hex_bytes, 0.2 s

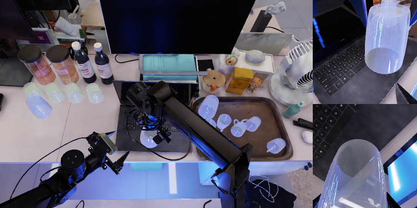R -4 686 292, -5 100 5, 65 7 -75, 61. L -112 712 259, 68 27 68, 68 12 -73, 86. Camera 847, 2 86 51, 100 -2 0

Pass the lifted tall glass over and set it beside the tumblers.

7937AF81481B7FD7FDC508158368157DD805816062
